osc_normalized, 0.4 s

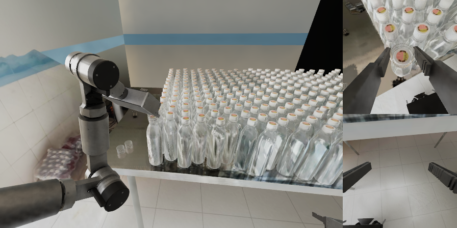R 517 -409 -4, 73 -2 -68, -3 -100 0, 92. L 622 203 240, 67 -21 -71, -30 -95 1, 37. Base. Head 14 30. Camera 134 11 535, 84 21 -50, 23 -97 -1

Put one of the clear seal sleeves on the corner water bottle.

[0.000, 0.000, 0.000, 0.000, 0.000, 0.000, -1.00, 0.000, 0.000, -0.055, 0.000, 0.000, 0.000, 0.25, 0.000, 0.000, 0.000, 0.000, 0.000]
